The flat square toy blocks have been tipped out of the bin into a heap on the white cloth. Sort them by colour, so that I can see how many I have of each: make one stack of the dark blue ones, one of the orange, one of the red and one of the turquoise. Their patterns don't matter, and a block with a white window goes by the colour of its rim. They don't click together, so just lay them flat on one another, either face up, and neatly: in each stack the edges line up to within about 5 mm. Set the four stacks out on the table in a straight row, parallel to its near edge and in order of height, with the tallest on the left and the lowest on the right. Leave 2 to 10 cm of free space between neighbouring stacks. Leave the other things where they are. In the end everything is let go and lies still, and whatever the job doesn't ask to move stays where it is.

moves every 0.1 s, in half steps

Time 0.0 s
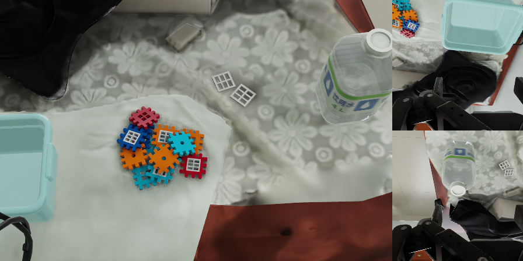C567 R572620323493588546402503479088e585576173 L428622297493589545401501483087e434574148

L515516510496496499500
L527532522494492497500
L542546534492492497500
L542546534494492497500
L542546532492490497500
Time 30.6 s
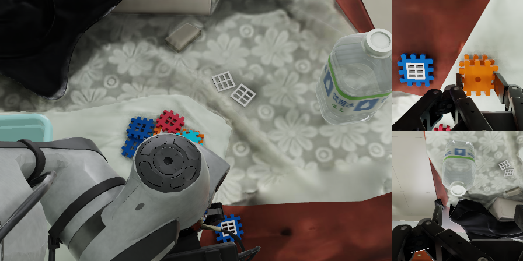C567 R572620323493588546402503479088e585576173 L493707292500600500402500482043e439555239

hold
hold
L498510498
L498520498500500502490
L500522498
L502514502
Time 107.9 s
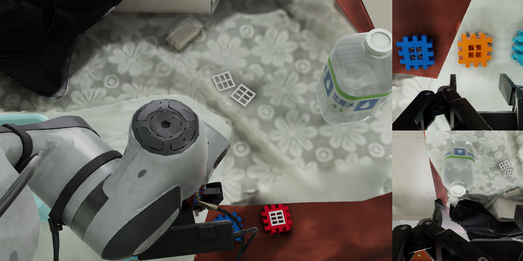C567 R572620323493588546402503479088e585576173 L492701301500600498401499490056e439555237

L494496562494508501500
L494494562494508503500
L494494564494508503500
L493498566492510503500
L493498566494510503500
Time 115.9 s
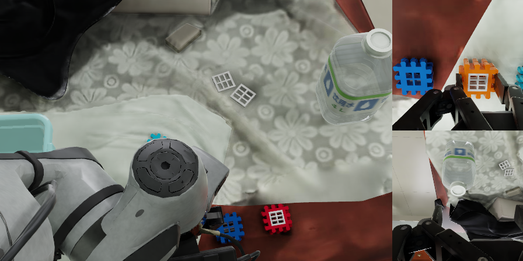C567 R572620323493588546402503479088e585576173 L493707291501600500402501483046e441555237

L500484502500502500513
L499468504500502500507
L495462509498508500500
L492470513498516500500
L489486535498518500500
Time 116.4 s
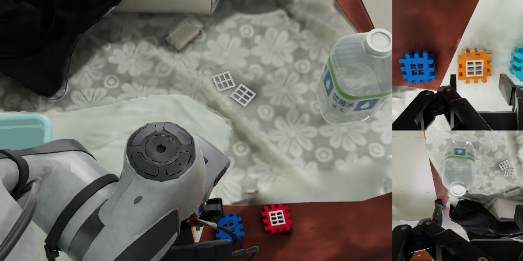C567 R572620323493588546402503479088e585576173 L493701294501600500400501491056e439553233

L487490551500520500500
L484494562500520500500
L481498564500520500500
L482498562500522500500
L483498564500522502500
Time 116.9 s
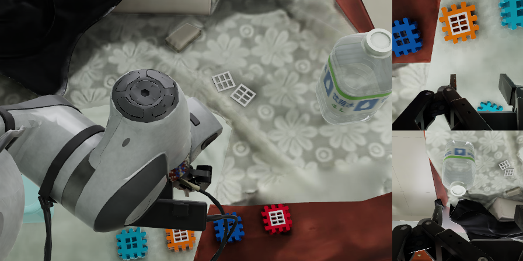C567 R572620323493588546402503479088e585576173 L488700310502600500401501510056e437556240

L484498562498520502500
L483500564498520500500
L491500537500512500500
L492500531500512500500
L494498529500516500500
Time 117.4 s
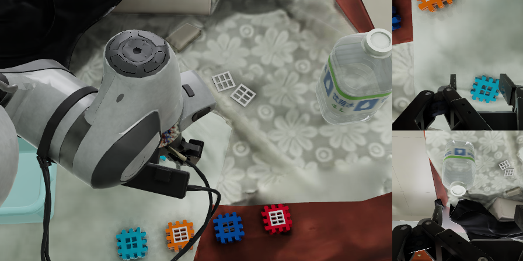C567 R572620323493588546402503479088e585576173 L486700321501600500403501524056e436559246

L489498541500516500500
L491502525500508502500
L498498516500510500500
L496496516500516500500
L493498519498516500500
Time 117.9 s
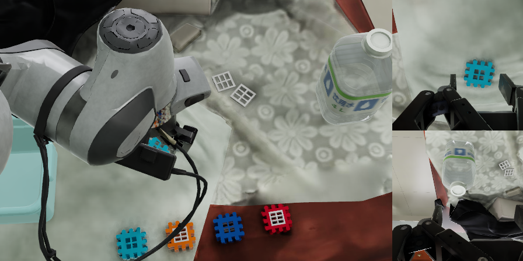C567 R572620323493588546402503479088e585576173 L483700329501600501407501537056e435561250

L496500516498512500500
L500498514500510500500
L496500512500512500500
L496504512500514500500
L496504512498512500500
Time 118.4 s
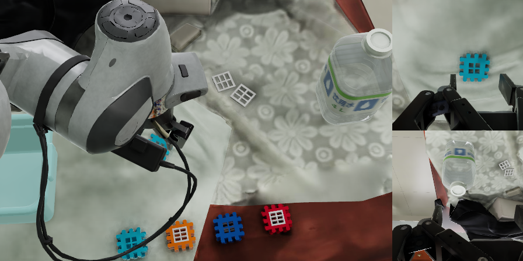C567 R572620323493588546402503479088e585576173 L483700332501600501411501546056e434562253

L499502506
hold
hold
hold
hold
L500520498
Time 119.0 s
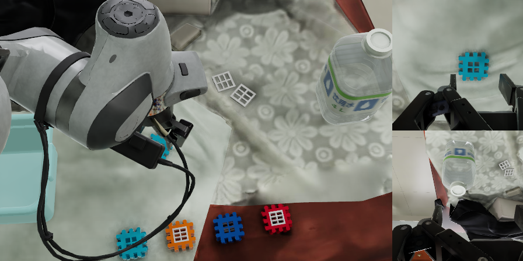C567 R572620323493588546402503479088e585576173 L482701333501600500413501548056e434563254

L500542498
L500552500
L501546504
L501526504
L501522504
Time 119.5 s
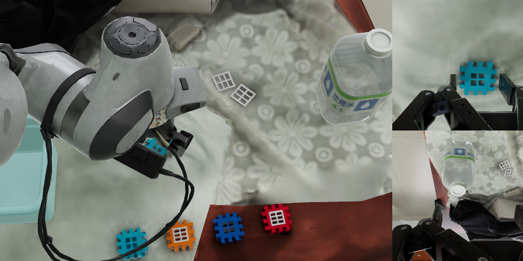C567 R572620323493588546402503479088e585576173 L483711333501600499413501549056e434568260

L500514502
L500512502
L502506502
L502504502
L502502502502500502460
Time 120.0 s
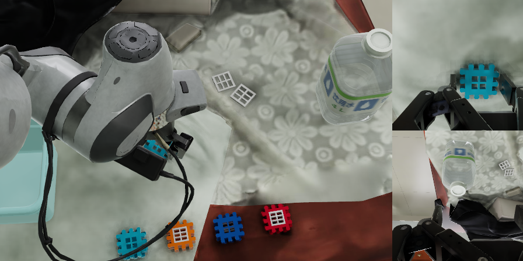C567 R572620323493588546402503479088e585576173 L482713333501600500413501549054e435569261

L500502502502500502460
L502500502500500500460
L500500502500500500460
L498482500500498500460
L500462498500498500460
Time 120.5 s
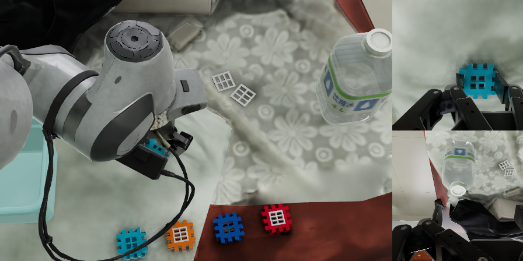C567 R572620323493588546402503479088e585576173 L483711333501600500412500548043e435568259

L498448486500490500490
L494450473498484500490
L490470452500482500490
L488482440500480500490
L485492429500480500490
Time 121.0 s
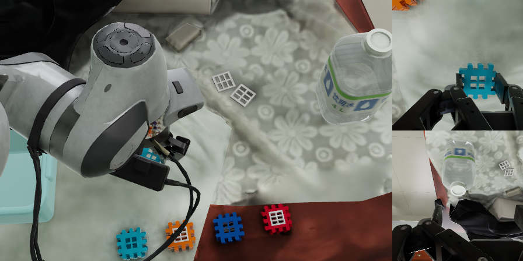C567 R572620323493588546402503479088e585576173 L480703324500600500406500534043e435560248

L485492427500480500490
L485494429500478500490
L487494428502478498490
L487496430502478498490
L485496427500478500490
